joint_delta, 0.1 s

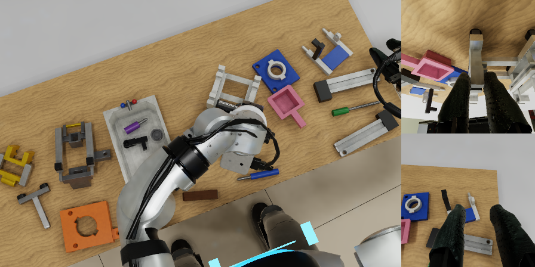R joints 16 -61 -38 -14 63 53 14, 297 -344 175, 87 6 -48, 7 -100 -1, 24. L joints -88 9 -69 26 55 -53 -58, 302 -103 101, 39 -31 -86, 65 76 2, 11. Camera 85 78 951, 24 -10 -97, -38 -92 0

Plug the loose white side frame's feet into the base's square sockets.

R500500500500500500500501 L503499498499499506496514
